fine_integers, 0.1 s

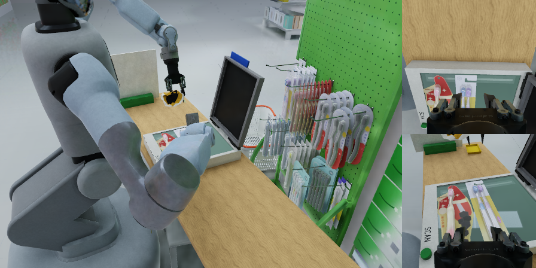R 345 -36 556, 21 74 -64, 96 -27 0, 47. L 424 236 616, -2 -44 -90, 100 -4 0, 42. Camera -36 -909 1229, 38 75 -54, 89 -45 0
34452,-3607,55645,-19543,-14890,-9221,4716,42364,23596,61631,20167,19311,-4689,4160

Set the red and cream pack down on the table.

30789,-177,55877,-17764,-16318,-8344,4628,42366,23620,61608,20166,19313,-4681,4116
